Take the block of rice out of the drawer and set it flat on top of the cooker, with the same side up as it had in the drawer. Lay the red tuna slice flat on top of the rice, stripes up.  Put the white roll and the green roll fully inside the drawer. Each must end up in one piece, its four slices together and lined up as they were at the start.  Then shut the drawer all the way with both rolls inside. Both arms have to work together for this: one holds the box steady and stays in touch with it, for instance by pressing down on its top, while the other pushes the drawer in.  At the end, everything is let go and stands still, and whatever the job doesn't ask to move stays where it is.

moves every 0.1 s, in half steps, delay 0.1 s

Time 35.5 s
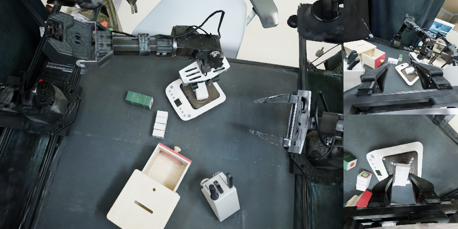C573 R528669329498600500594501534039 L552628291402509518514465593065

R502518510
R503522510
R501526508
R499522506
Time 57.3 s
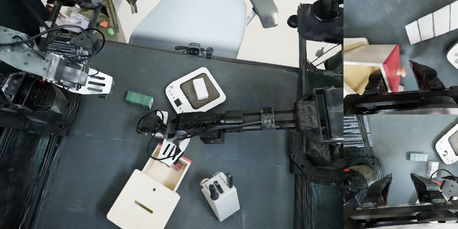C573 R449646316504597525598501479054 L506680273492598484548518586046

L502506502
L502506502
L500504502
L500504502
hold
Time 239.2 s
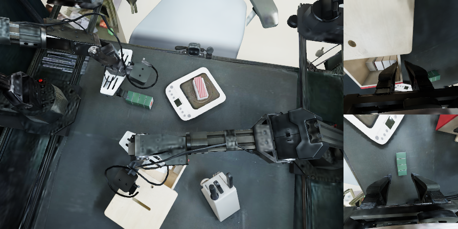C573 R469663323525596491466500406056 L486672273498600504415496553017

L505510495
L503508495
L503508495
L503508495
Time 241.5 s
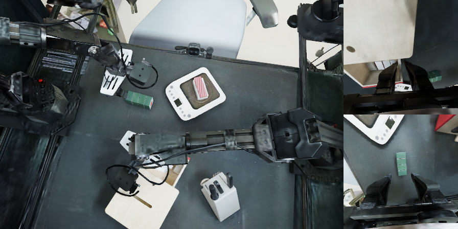C573 R469663323525596491466500406056 L486673273499600504415497553016

L501502494
L503500491
L505500491
L504500489
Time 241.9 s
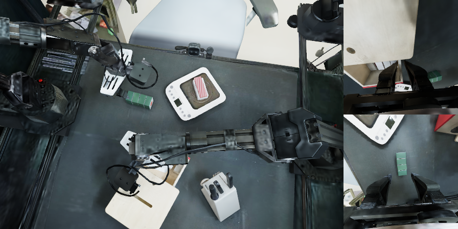C573 R469663323525596491466500406056 L486674273498600504415496553016

L504502489
L506502487
L506500487
L506500487
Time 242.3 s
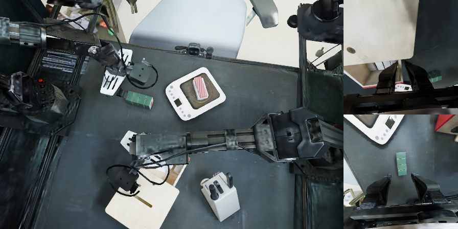C573 R469663323525596491466500406056 L486674273498600504416496553016

L506502487
L506504487
L506502487
L506502487
L506502487
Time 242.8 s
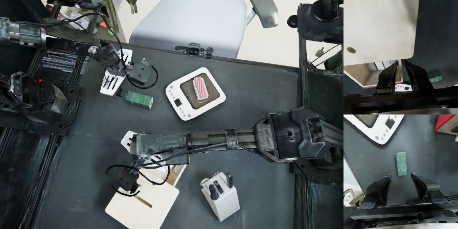C573 R469663323525596491466500406056 L486674273498600504416496553016

L506502487
L506502487
L506502487
L506502487
L506502487
L506502487
L506502487
L506502487
L508502487
L510502486
L510502486
L512502486
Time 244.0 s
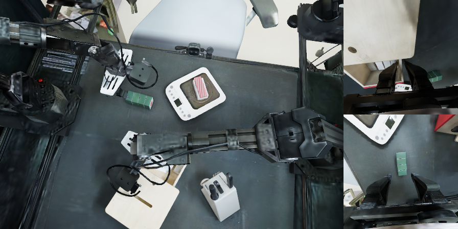C573 R469663323525596491466500406056 L487674273497600504416496553016

L510504486
L508502487
L506502489
L506502489
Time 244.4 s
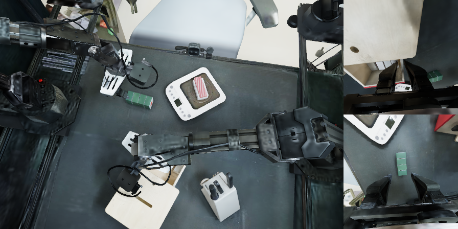C573 R469663323525596491466500406056 L487674273497600504416496553016

L506502489
L506502489
L506502489
L506502489
L506502489
L506502489
L506502489
L506502489
L506502489
L508504489500500498505
L510504488500500498505
L510504488500498498506
L510504488
L510504488
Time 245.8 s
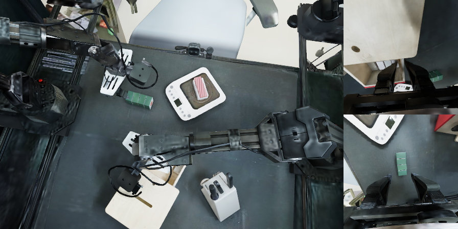C573 R469663323525596491466500406056 L488674273497600504416495554020

L512504486
L510504488
L509504491
L507504491
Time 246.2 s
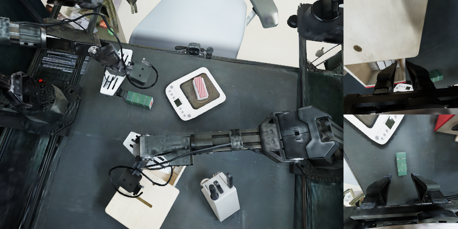C573 R469663323525596491466500406056 L488674273497600504416495553021

L507504491
L507504491
L507504491
L507504491
L507504491
L507504491
L507504491
L507504491
L507504491
L507504491
L505498493
L501494496
L500490500499496496500
L495488505
L487484508
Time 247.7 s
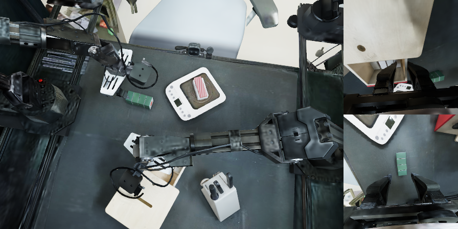C573 R469663323525596491466500406056 L489674272500600504415498552022

L481482511
L480484513
L478486517
L481488519
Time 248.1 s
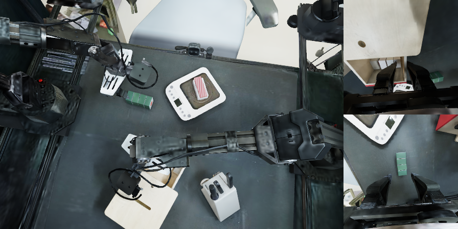C573 R469663323525596491466500406056 L488673271502600503414500551023

L483488523503502506500
L486488526503502508500
L488488526503502506500
L488490526503502506500
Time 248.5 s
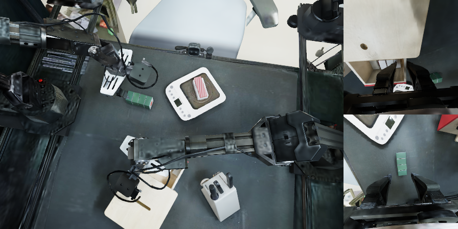C573 R469663323525596491466500406056 L487672270501600503414500550023

L488488526503502506500
L489490524503502506500
L491490522
L495492519
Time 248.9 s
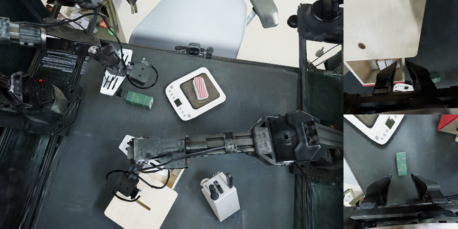C573 R469663323525596491466500406056 L487672271500600504413498550023

L498494510
L500494498
L500494488
L500494488
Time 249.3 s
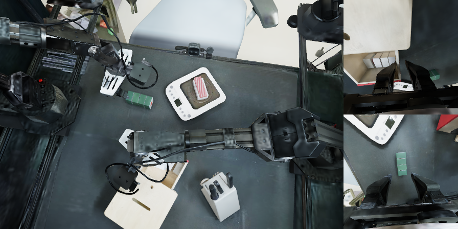C573 R469663323525596491466500406056 L486672275499600505414497552023

L500494490
L500494490
L501494492
L499494496
L500494498
L500496502
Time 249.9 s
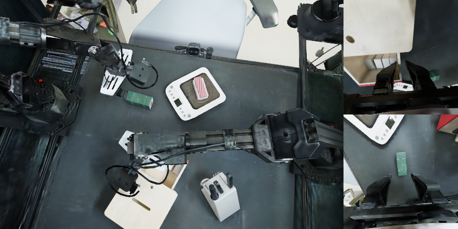C573 R469663323525596491466500406056 L486672274499600504414497551023

L500494502
L500494500
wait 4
L497502496500498502508
L493504495503496506508
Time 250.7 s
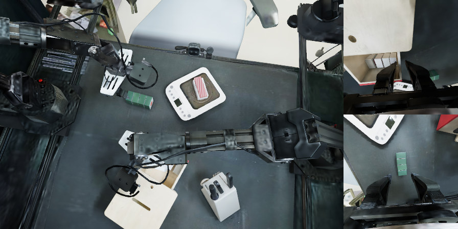C573 R469663323525596491466500406056 L486671274499600504414497551024

L493510497503498506509
L497514496502498502505
L497514496502498500505
L497516496
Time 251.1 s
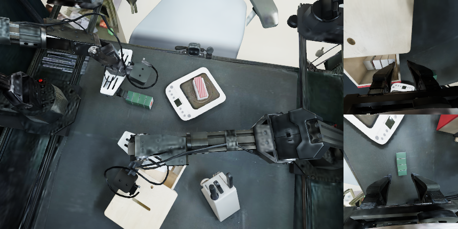C573 R469663323525596491466500406056 L485672273496600505414494550035

L497516492
L494516489
L492518487
L494522485
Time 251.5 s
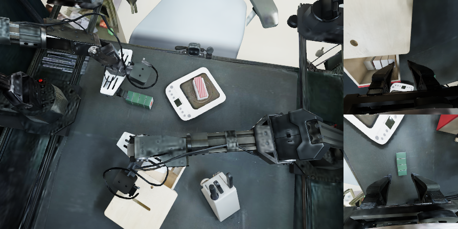C573 R469663323525596491466500406056 L484670272494600505413492549036

L496528488
L497530490
L499532494
L499532496
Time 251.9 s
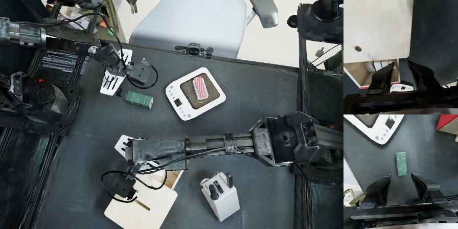C573 R469663323525596491466500406056 L483671271494600505413492549036

L502530498
L502530498
L502528498
L502530498
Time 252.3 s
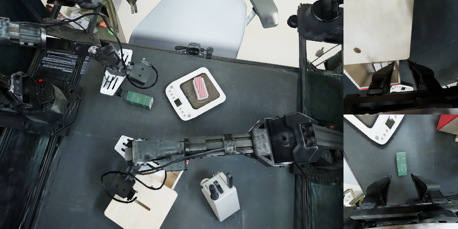C573 R469663323525596491466500406056 L482671271494600505413492549036

L504530497
L504528497
L502520500
L504520497
L502514498
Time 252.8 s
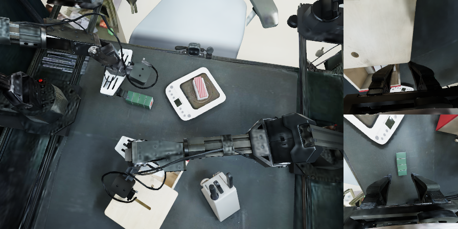C573 R469663323525596491466500406056 L483673270495600506413493549036

L502508500
hold
L500496500
L498494502
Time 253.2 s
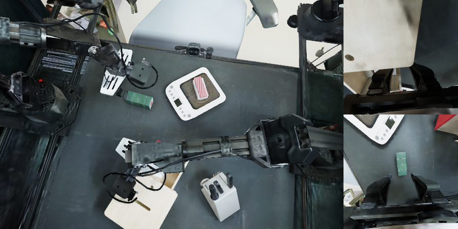C573 R469663323525596491466500406056 L483675270496600506413494549036

L498494502
L498496502
L498496502
L498496500
L498496500
L498496500
hold
L500496500
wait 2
L500486500
L500470498
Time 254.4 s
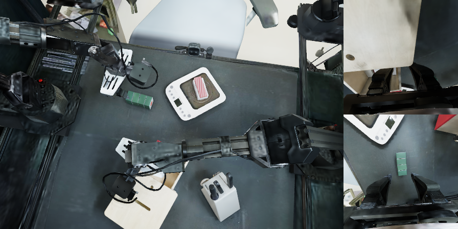C573 R469663323525596491466500406056 L483675270496600506413494549036

L502450498
L502434498
L504418499499502506493
L504404499499504508493
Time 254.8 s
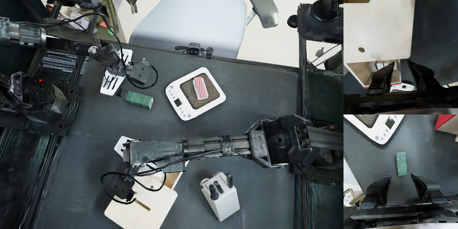C573 R469663323525596491466500406056 L484669270497600506413495550035

L504412499497506509495
R485486482 L506438497497520509500
R472474464500502498500 L506460497497532509500
R462462447497504496495 L506474497497534507500
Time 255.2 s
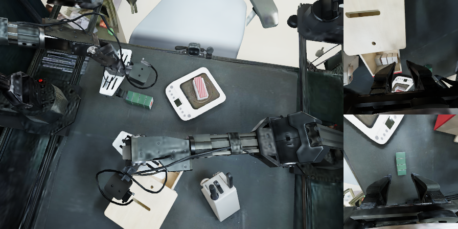C573 R468662321525596491466500406056 L484658270494600505418492557030

R455460442497506496495 L508486499497532505500
R453460440497506496500 L508488499497530505500
R466476461 L506488499499518504500
R466476463500504498494 L506490497499516504500
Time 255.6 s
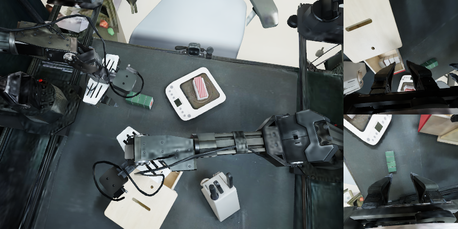C573 R462655312528595488463499407052 L485657269493600505431491572030

R461472455500504498494 L506490499498520502495
R455464444500506498500 L506490499499526504500
R465476459500506498500 L506490499498518502500
R464476461500504498493 L506490499499518504500
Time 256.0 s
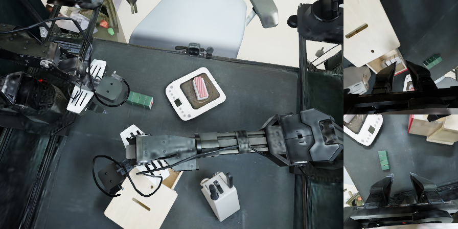C573 R456649303530594487461500408046 L486656269492600505441491581025

R461472455500504498493 L508492499499522504500
R455464444500508498500 L508488499499526504500
R468474460500506498500 L506488499501518504500
R475472457500506498494 L506490497501518504500
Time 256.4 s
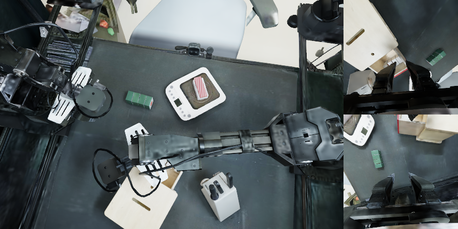C573 R449644295531594485459499409039 L487656269491599505454491588025

R476466449499504496494 L505492495499520504500
R472458434499506494500 L507490495499524504500
R481468452501506494500 L506490497499518504500
R490474449501506494493 L506490497499518504500
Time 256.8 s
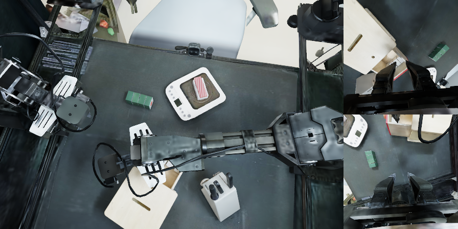C573 R443639286532593484458499409034 L487656269490599505466491594025

R495474440501504494493 L506492499499522504500
R490472423499506494500 L508492499499524504500
R495480442501506496500 L505492495501516504500
R503484443501506496493 L506492497501518504495
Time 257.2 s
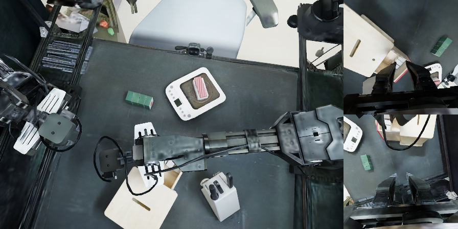C573 R441635276535592482455499411027 L488656268489599506479492598025

R510488436501502496493 L506492497501522504495
R512486417499504494500 L508492497501524504500
R511488438499506494500 L508492497501516504500
R515490437499504494494 L506494499501518504500
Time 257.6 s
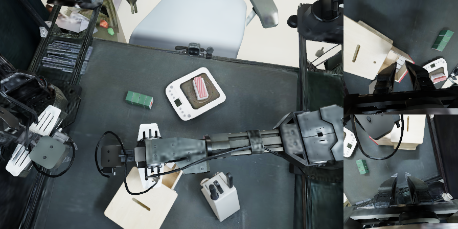C573 R441633265535592481453500412021 L489656268488599507493492599021

R520492430499502494494 L506494499501522504500
R519492414499504494500 L508494497501524506500
R515492437499504494500 L506492497501516504500
R519494438499504494494 L506492497501518506500
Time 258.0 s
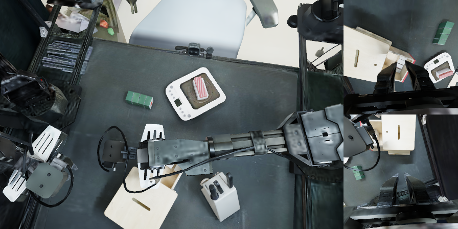C573 R443633253537591480452500412015 L489656268487599509507492599021

R524494430499504494494 L506496497501522506500
R528496417497504494500 L508498497501524506500
R521494438497502494500 L506496499501516504500
R534500446497502494500 L506498499503516504500
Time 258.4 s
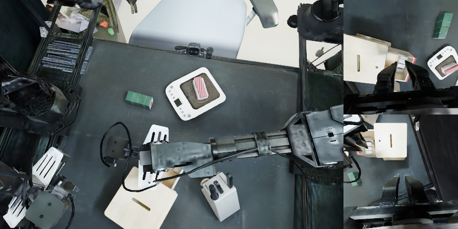C573 R446633242538590479450500413008 L490657267486599510521493598021

R548506444499502494500 L506500499505522505500
R559512438499502494500 L508502499505526507500
R550506458 L506500497505516505500
R557510473 L506502499505514505495
